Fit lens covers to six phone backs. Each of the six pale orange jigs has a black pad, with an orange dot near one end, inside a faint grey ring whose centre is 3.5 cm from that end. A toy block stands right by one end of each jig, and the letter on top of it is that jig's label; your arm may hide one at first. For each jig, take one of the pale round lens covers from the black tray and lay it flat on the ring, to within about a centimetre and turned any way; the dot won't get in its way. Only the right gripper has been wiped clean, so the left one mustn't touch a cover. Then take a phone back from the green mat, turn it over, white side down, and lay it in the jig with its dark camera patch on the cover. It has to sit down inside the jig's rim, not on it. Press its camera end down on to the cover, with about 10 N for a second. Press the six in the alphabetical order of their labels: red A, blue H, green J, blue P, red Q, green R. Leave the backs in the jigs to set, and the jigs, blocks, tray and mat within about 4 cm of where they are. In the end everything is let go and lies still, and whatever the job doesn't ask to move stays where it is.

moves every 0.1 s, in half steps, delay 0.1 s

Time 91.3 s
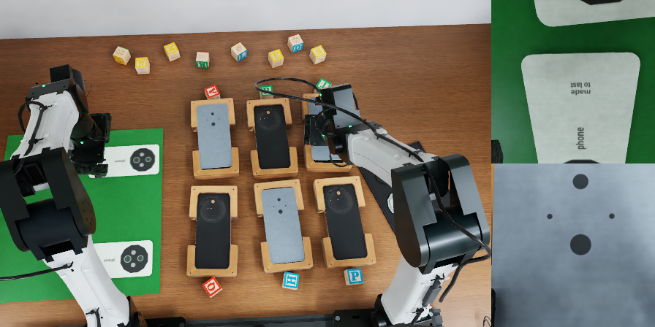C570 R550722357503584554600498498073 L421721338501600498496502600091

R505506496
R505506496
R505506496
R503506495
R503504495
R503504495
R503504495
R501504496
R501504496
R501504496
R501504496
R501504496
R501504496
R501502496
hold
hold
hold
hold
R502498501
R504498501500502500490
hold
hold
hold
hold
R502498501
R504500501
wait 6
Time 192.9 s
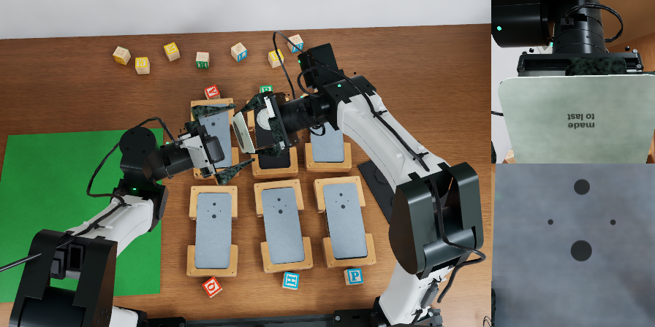C570 R499682333412547491531541414073 L502673329593501536532541415099

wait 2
R521504519505506496490 L470498495499498502500
R543510536509512494490 L440498489496496502500
R542528542532504478490 L405494524481476504500
R541546544554498462490 L390480554472458506500
R530540539569486450490 L381472575469444511500
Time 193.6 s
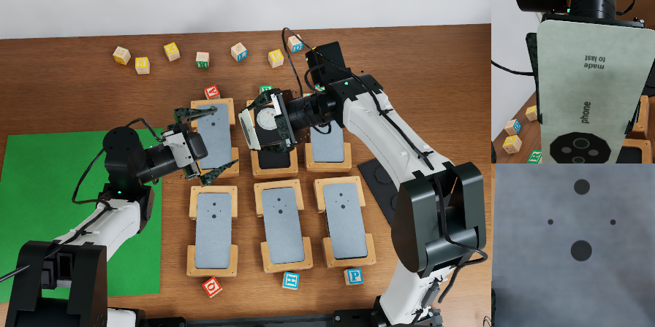C570 R503684336414551496530544415073 L491678331590509543539528412099

R528526540576480443490 L374460589475436517500
R530520539578474437490 L363460577476432522500
R533518544581470436490 L357466561473430526500
R542528545577468431490 L350466530470432528500
R547536545574468429490 L346460511467434531500
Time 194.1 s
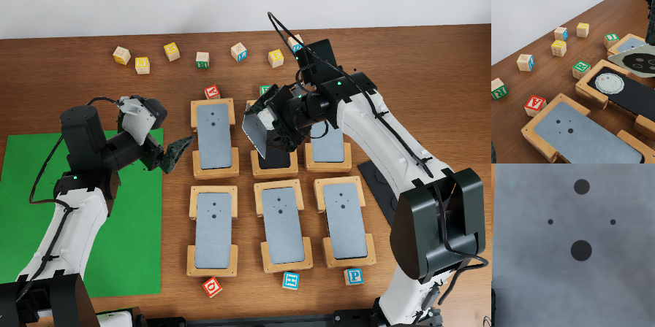C570 R507690340432573509554558439073 L469682341568536564568502427099

R551540546570466427490 L348458479465438535500
R557542545567464424490 L353458458463442538500
R564560538560464420490 L364468427460448538500
R569574534556464415490 L372476411459452537500
R569584529551466412490 L397474413466462533500
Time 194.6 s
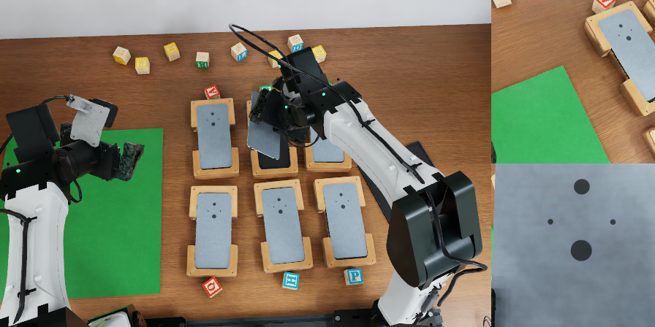C570 R513698348462587533587545480073 L439685329530576558593490466099

R572586526548468409490 L415468425473470530500
R549590523534476424490 L446462459489484524500
R529600517522484438490 L466462487502492518500
R511600512510492456490 L480464501510498514500
R504600501500496467490 L487464501509500511500
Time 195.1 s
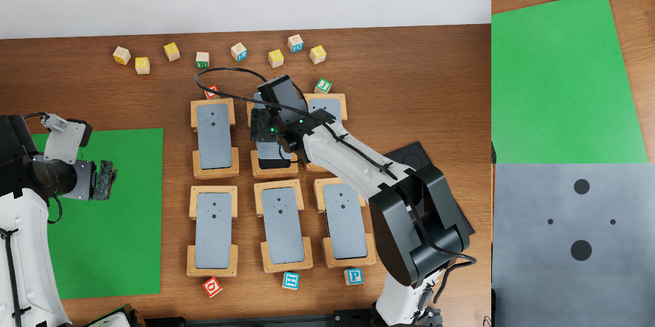C570 R517709353486584552599514504073 L428685317513589544598494482099

R510570499498500477490 L490464501509500508500
R514546500499502483490 L492466502509500508500
R518532502500502486490 L493470503508500506500
R516528501502502487490 L496482502505500503500
R516528501502500487490 L497492501
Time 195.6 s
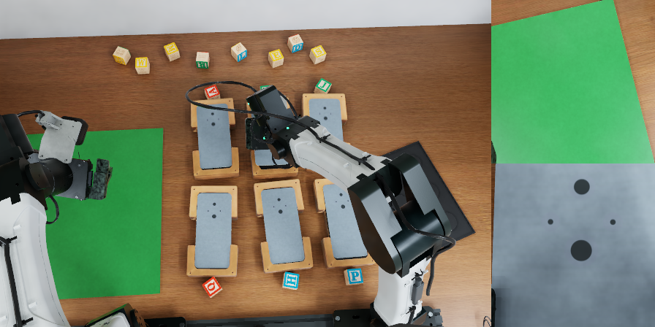C570 R516718353492585552600505506073 L427682317509588547598499483099

R514530500499500487490
R515530496498500489490
R511522495498500492490
R507510497
hold
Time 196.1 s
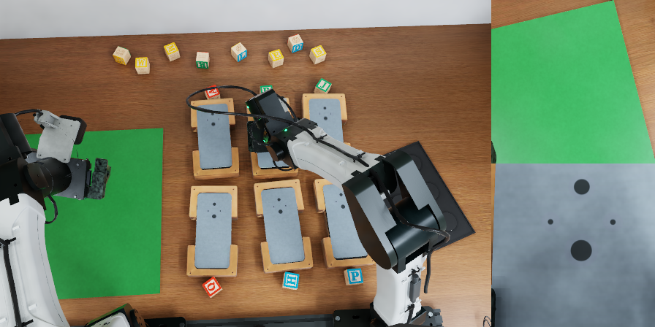C570 R518721353497585552600500506073 L426681317509587548598500483099

hold
hold
hold
R499506502
R499510504
R501510503
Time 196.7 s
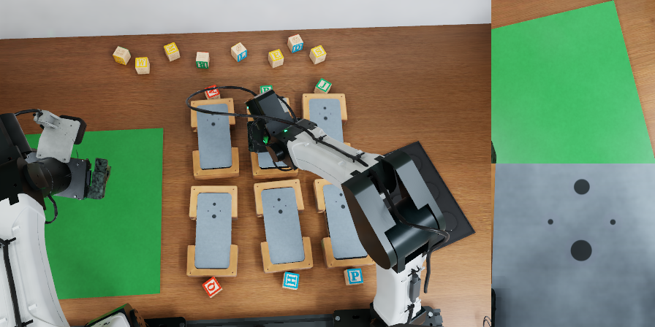C570 R518722354497585553600500506073 L426681317509587548598500483099

R502508501
hold
hold
hold
hold
R502500501500500500514
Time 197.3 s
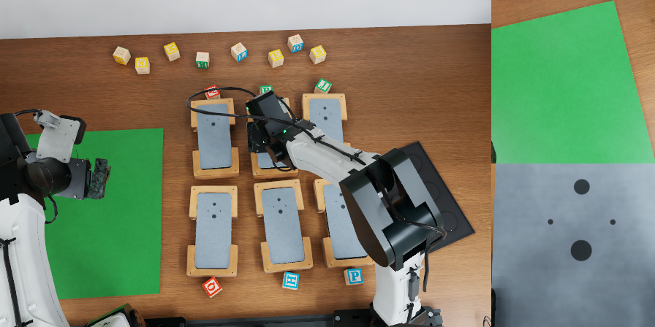C570 R518723354497585553600499506073 L426681317509587548598500483099

R500500500500500500507
hold
hold
hold
hold
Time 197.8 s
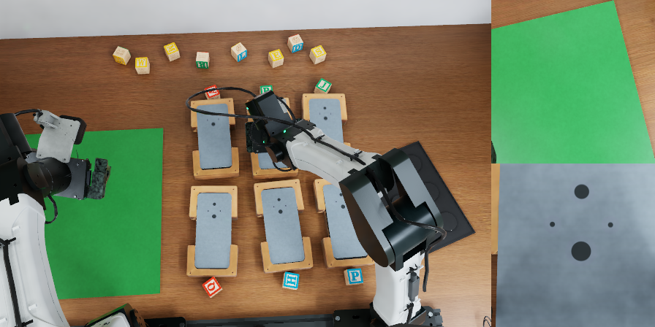C570 R518723354497585553600499506080 L426681317509587548598500483099

hold
R492500497502498501500
R484500492502496501500
R484500492
R486498493
R492498497
R492498497
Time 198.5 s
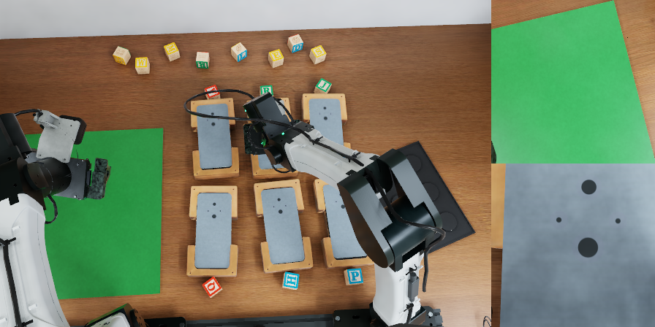C570 R517723353497585553600499507080 L426681317509587548598500483099

R492498497
R492498497
R494498498
R494498498
R494498498
R494498498
R494498498
R494498498
R494498498
R497498498
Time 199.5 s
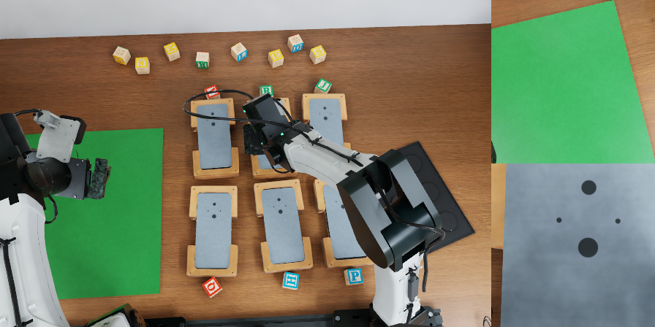C570 R517723353498584554600498507080 L426681317509587548598500483099

hold
R497498498
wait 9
R494466506507498504514
R491434511513498509514
R496434514513500509507
R503446517511502505500
R505466529508504503500
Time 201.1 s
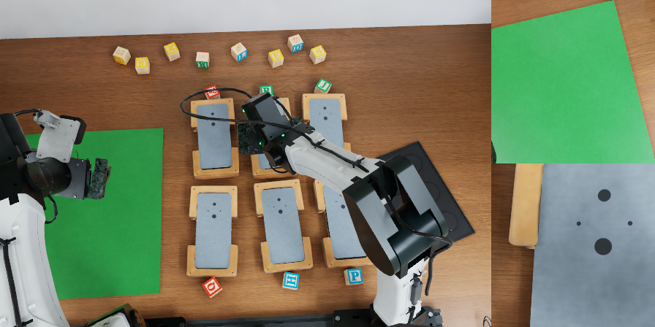C570 R515719353494583555600501509093 L426681317509587548598500483099

R513478545506506499500
R520480557505508496482
R524490561503508495482
R531508561498510492468
R537516563497510491476
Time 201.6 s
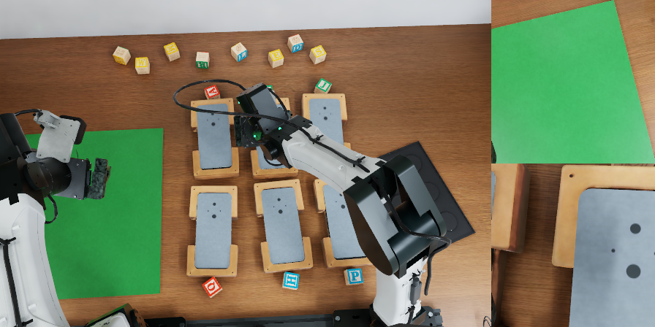C570 R510715356488582556599506512070 L426681317509587548598500483099

R538514566499510490466
R537510563499510490476
R535512552501510491476
R536514543501510491486
R535510535503510492493
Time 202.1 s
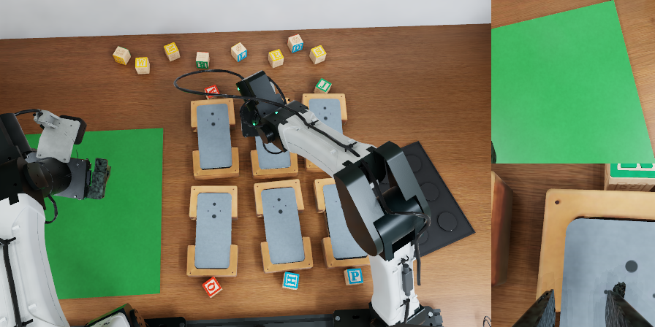C570 R510718362491584553599504511020 L426681317509587548598500483099

R536506533503508492500
R536502533504510493500
R536500533504510493500
R536500533504510493500
R536500533504510493500
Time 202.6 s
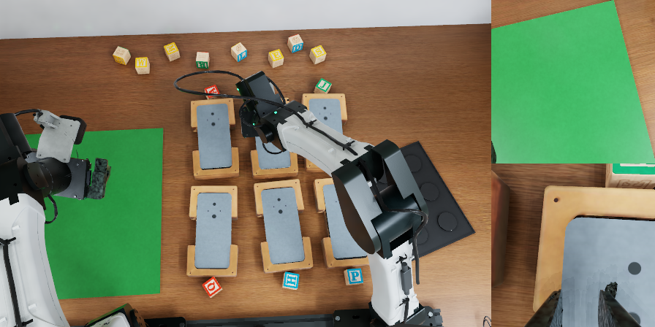C570 R510719362491585552599504511016 L426681317509587548598500483099

R534508525502508494500
R524516514500506493500
R512520503497502493500
R507522500497502493500
R509536489491502492500
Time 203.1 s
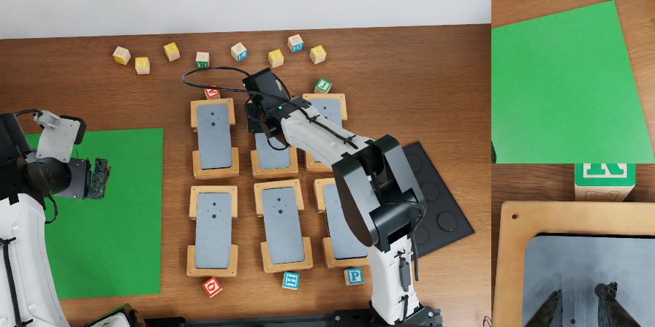C570 R514722365494585552600502508016 L426681317509587548598500483099

R515550477485500490500
R520570466479500488500
R525592452474500485500
R524590453476500486500
R523588455477500487500
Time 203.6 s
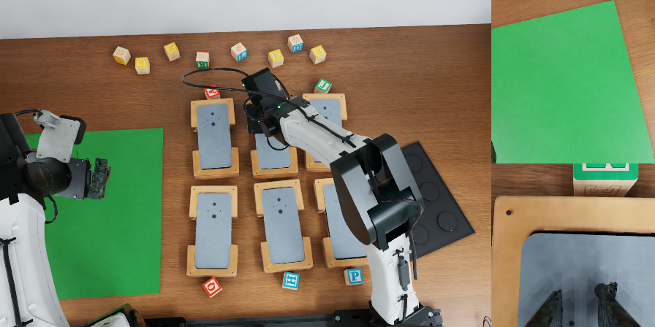C570 R515722365495586551600501508016 L426681317509587548598500483100

R524588456477500487500
R524588456477500487500
R524590453476500486500
R524590453476500486500
R524588453476500486500
R523588455477500487500
R524588456477500487500
R523588455477500487500
R524588453476500486500
R524590453476500486500
R523588455477500487500
R523588455477500487500
R524588453476500486500
R524590453476500486500
R524588456477500487500
R523588455477500487500
R523588455477500487500
R513544480490500493500
R504498505504502498500
R502468508509502501500
R498438513514502504500
R502410508514502504504
R502384504514502504500
R509364489514502504524
R515360477516502505522
R521376461514502504532
R526398450511502502523
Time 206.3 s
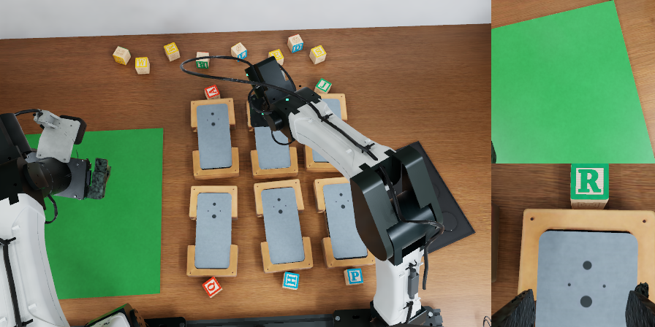C570 R516709363494585552600502508041 L426681317509587548598500483100

R532424437504502501533
R534438434501502498523
R530444441501502498525
R527444448503502499515
R519462464503502499507
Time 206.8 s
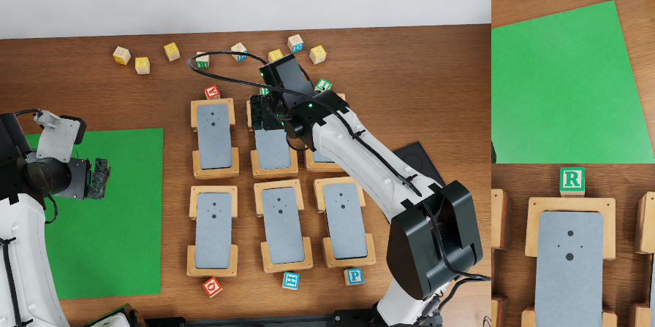C570 R521692353493583555600503508096 L426681317509587548598500483100

R512478474
R508492481
R508496481
R508496481
R507494483
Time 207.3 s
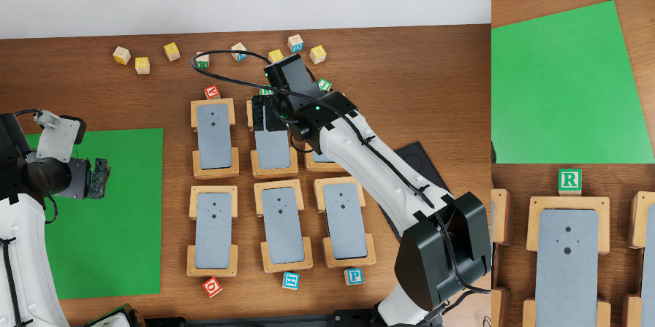C570 R522689351493583556600503508099 L426681317509587548598500483100

R503492488
R502490494
R501496496
hold
hold
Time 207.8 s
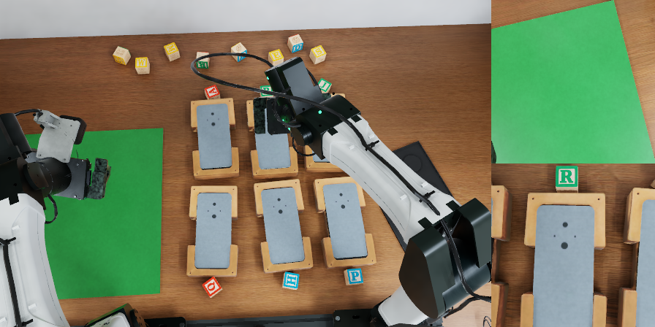C570 R523688349494582556600502508099 L426681317509587548598500483100

hold
hold
hold
hold
hold
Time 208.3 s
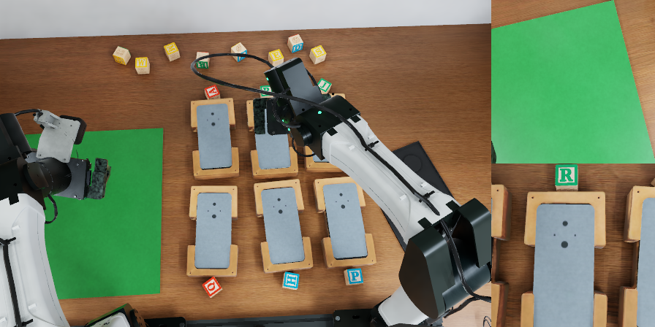C570 R523688349494582556600502507099 L426681317509587548598500483100

hold
hold
hold
hold
hold
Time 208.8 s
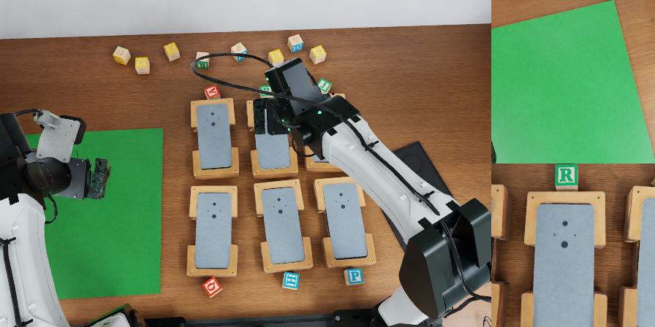C570 R523688349494582556600502507099 L426681317509587548598500483100

hold
hold
hold
hold
hold
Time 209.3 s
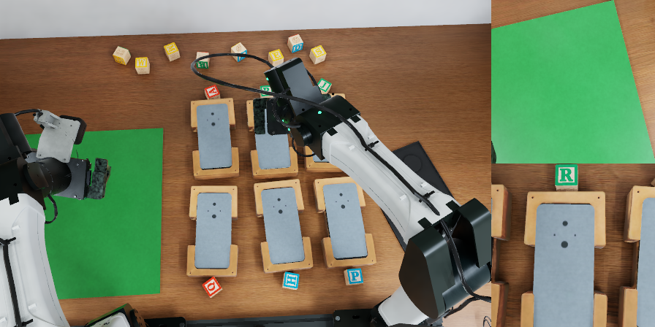C570 R523688349494582556600502507099 L426681317509587548598500483100

done
